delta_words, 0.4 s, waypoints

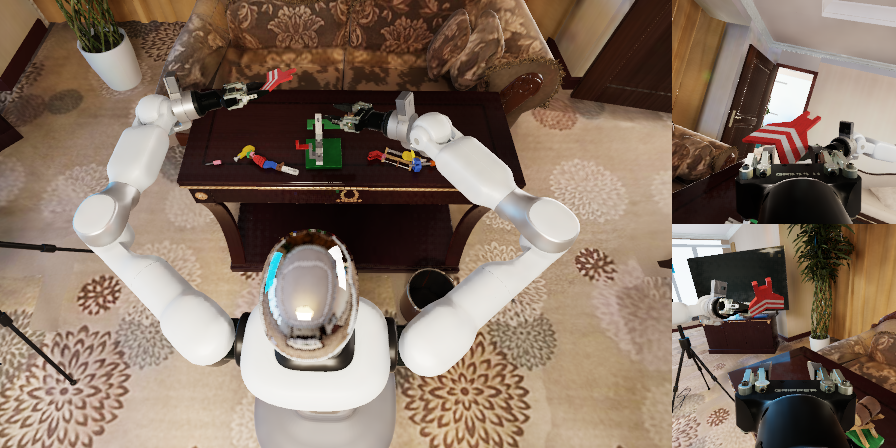R -6 772 804, -85 23 47, 50 9 86, 53. L -189 714 830, 97 -7 24, 21 -30 -93, 48. Camera 1054, 1 87 49, 100 -1 0

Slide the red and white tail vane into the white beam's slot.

R left 86 up 92 away 14 tipaway 20 ccw 11 tipleft 10 close 1 L up 1 tipaway 0 close 43
